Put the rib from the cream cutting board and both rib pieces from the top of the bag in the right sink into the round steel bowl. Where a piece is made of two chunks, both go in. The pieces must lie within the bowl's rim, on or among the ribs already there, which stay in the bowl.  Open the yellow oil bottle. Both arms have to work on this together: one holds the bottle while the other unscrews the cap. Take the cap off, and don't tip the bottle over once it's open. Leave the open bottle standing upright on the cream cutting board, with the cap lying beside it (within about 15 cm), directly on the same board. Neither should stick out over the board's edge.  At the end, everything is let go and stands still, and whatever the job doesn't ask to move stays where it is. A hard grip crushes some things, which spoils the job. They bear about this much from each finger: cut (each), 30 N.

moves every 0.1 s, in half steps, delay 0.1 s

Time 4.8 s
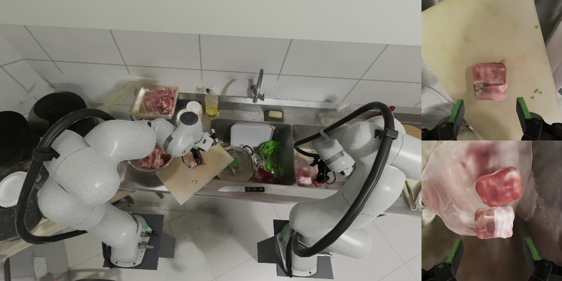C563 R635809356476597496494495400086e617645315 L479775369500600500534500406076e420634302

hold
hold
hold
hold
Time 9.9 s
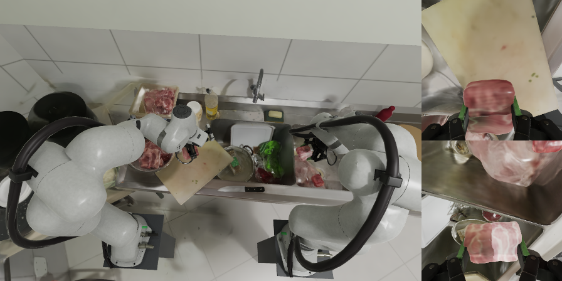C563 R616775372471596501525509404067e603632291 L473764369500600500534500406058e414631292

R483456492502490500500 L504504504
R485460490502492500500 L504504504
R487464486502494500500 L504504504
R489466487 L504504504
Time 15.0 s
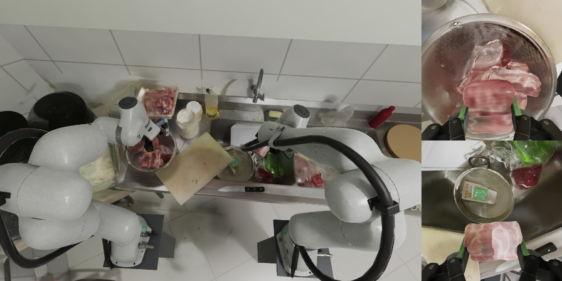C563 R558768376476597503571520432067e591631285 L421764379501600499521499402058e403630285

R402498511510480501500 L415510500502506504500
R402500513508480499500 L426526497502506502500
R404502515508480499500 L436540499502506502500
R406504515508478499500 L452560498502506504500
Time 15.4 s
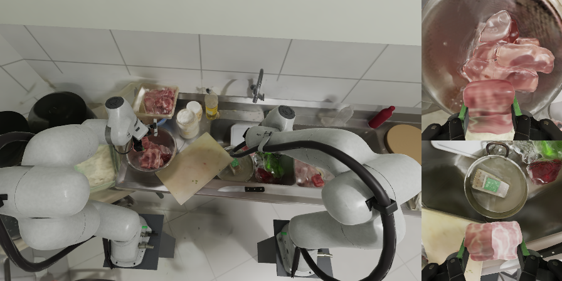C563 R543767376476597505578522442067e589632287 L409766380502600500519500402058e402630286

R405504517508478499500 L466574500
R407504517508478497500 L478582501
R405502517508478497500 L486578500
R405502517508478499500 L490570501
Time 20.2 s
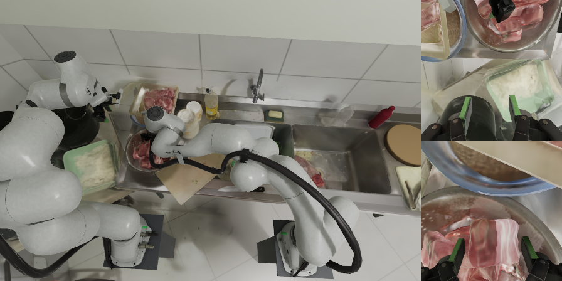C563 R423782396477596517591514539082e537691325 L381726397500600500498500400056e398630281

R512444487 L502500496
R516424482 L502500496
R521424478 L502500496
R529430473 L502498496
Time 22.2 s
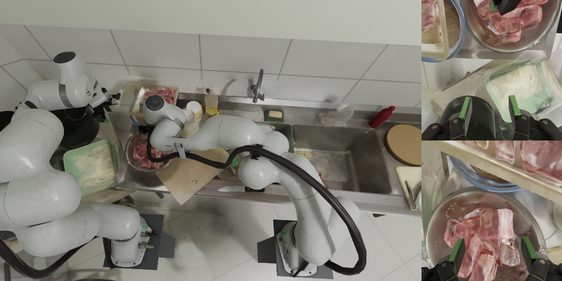C563 R425760395475595518591516539082e542677323 L382725396500600500498500400056e398630280

R519514478
R512524481
R505526489
R498518496
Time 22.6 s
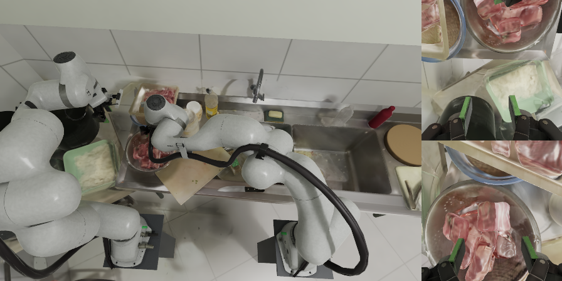C563 R428761392477596516591515539082e544673322 L382725396500600500498500400056e398630280

R494508503
R491502507
R491500509
R491500507
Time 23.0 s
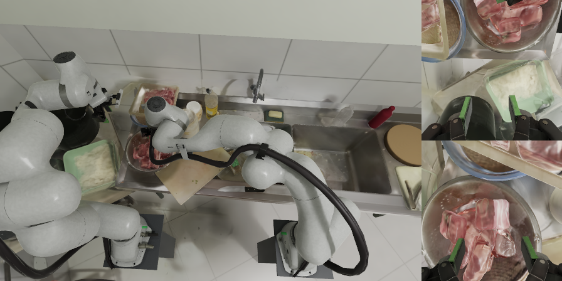C563 R429761391477596516591515539082e544673322 L382725396500600500498500400056e398630280

R493502505
R493502505
R493502505
R494502503
R494502503
R494502503
R494502503
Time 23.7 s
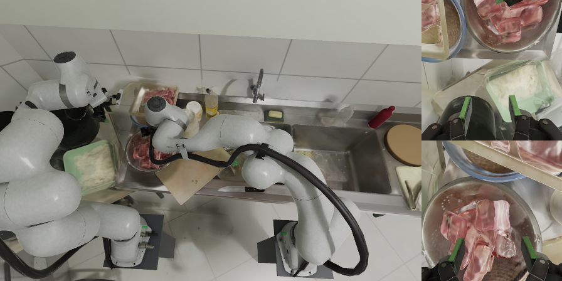C563 R428761392477596516591515539082e544673322 L382725396500600500498500400056e398630280

R496502504
R496502502
hold
hold
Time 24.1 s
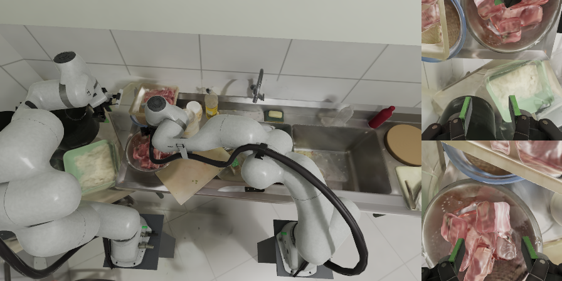C563 R428762393477596516591516539082e544674323 L382725396500600500498500400056e398630280

hold
hold
hold
hold
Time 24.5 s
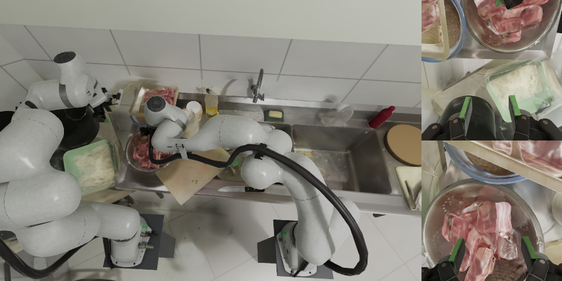C563 R427762392476596516591516539082e544674323 L382725396500600500498500400056e398630280

hold
hold
R527502497500500498482
R551504494498500498482
R580506489496500496483
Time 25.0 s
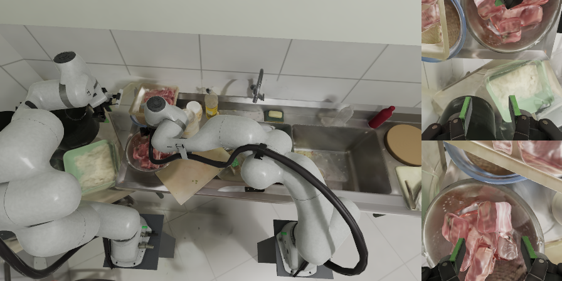C563 R428762392477596516591516539064e544673323 L382725396500600500498500400056e398630280

R605504484495500495500
R619498478495500495500
R628492469495498495500
R631492461495498495500
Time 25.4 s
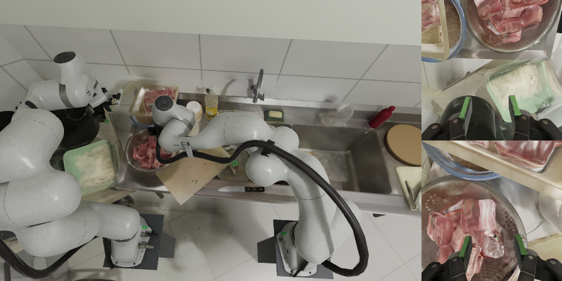C563 R439765394478597515592515537064e549668323 L382725396500600500498500400056e398630280

R630494457495498495500
R630496455495498495500
R630496455495498495500
R628496456495498495500
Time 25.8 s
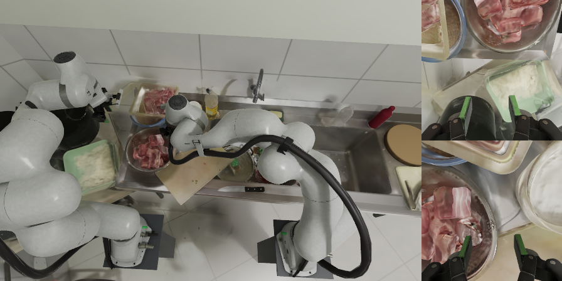C563 R453765392481597512592514536064e557659322 L382725396500600500498500400056e398630280

R628496456495498495500
R628496456495496495500
R626496458495496495500
R626498458495498495500
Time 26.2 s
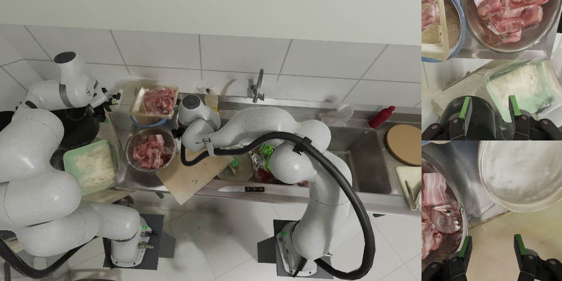C563 R468766390483598509593513535064e564653319 L382725396500600500498500400056e398630280

R626498458
R624498458496498496500
R624498456
R626496456496498496500
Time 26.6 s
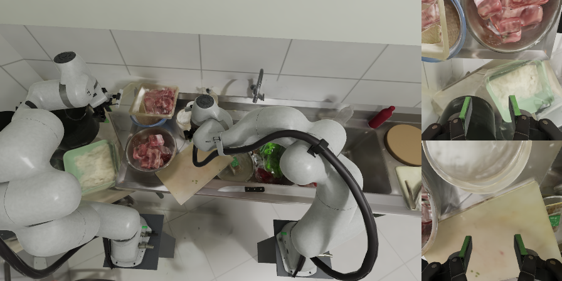C563 R483768388485599506593512534064e571647316 L382725396500600500498500400056e398630280

R624496458
R624496458496500496500
R626498458
R622498458498500496500
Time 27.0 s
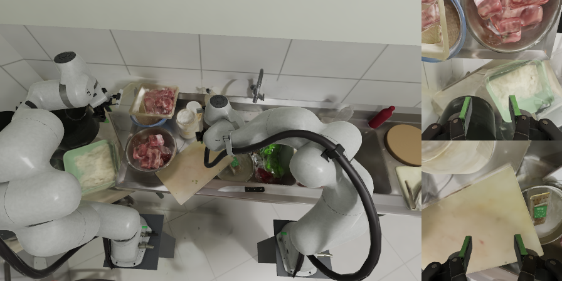C563 R497769386486599502593512533064e576643312 L382725396500600500498500400056e398630280

R622498458499498494500
R624498456499498494500
R620498458499498494500
R622500458499500494500
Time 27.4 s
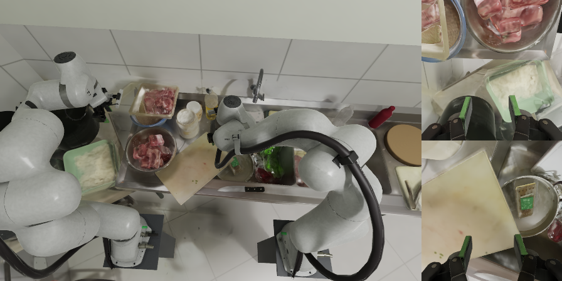C563 R511770384488599500594511533064e580640308 L382725396500600500498500400056e398630280

R624500458499500494500
R624500458497500494500
R626500458497500494500
R628500458497500494500
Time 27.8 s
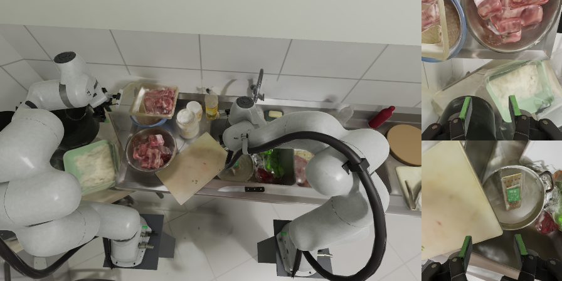C563 R525771382490599498594510532064e584637304 L382725396500600500498500400056e398630280

R626498456497500494500
R626498454497500494500
R624498452497500494500
R622498452497500492500
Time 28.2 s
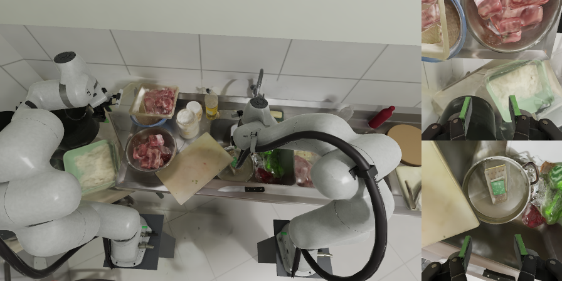C563 R540773381491600496594510531064e587635300 L382725396500600500498500400056e398630280

R621498450495500491500
R621498450495500493500
R619498449495500493500
R619500449495500493500
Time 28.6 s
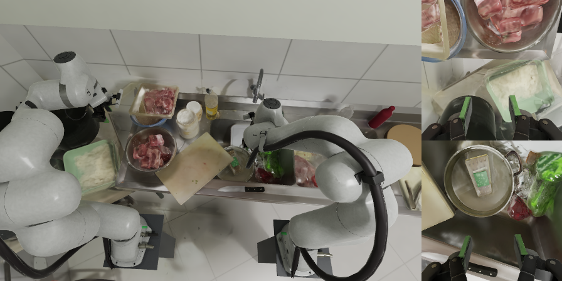C563 R555774379494600493595508530064e590634297 L382725396500600500498500400056e398630280

R619500449495500493500
R615500449495498493500
R617500449495498493500
R617498447495498493500
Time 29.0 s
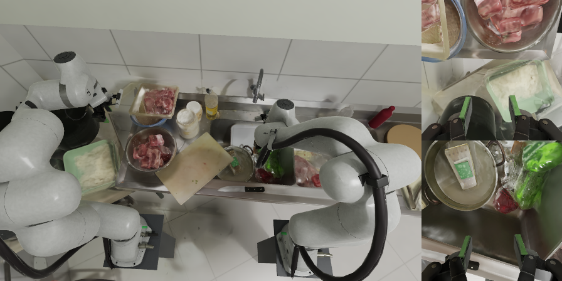C563 R569776377495599491595508529064e592633296 L382725396500600500498500400056e398630280

R615498447495498491500
R617498447495498491500
R617500447495498489500
R615500447493496489500
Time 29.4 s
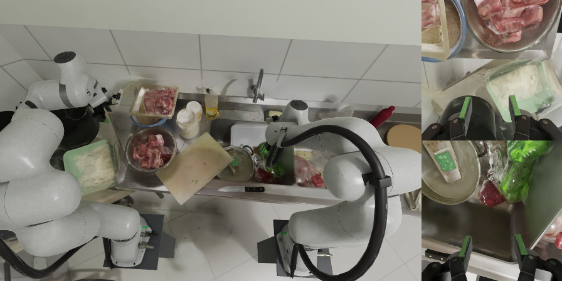C563 R584777375496599488596507528064e595633295 L382725396500600500498500400056e398630280

R613500447493496491500
R611500446493496491500
R609502448493496491500
R609502446493496491500
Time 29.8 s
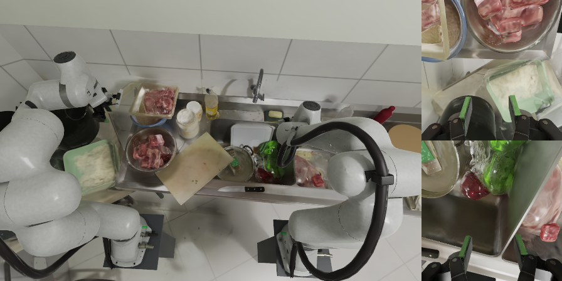C563 R599778373499599486596505527064e598633295 L382725396500600500498500400056e398630280

R607504446493496491500
R603506447493496493500
R601512447493496493500
R601516447491496493500
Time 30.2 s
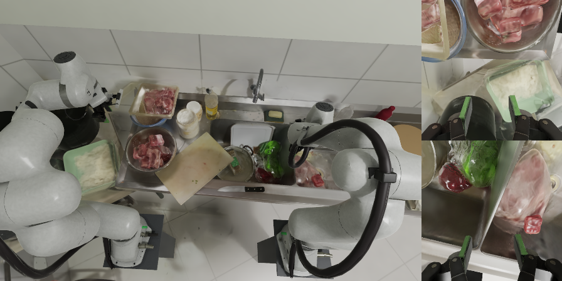C563 R614779370501599484596503527064e600633295 L382725396500600500498500400056e398630280

R597522449491496493500
R594532451491498495500
R592540452491498495500
R591544458491496495500
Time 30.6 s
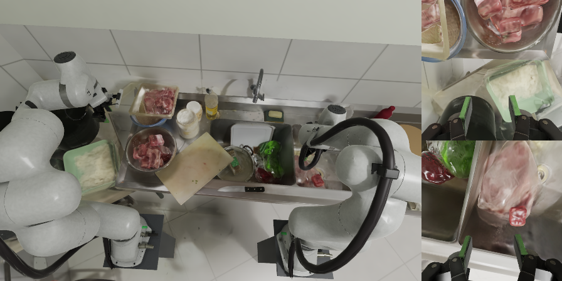C563 R628781365503598481597502525064e604634296 L382725396500600500498500400056e398630280

R587556464493496495500
R582566467495496495500
R576572467495496495500
R564580465494494497500
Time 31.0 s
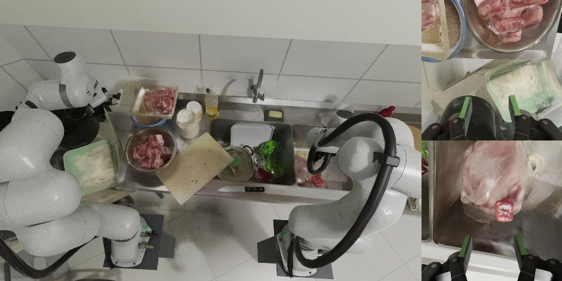C563 R640788361505598479597500525064e608636302 L382725396500600500498500400056e398630280

R552580466494494497500
R537566472496494498500
R525560475496494500500
R517552476
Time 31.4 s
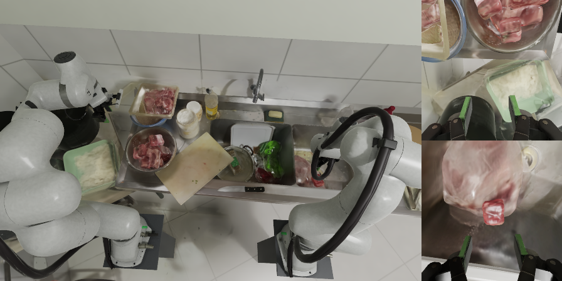C563 R646797359506597477597500525064e612640310 L382725396500600500498500400056e398630280

R515546478
R513542477
R510534479
R508528479
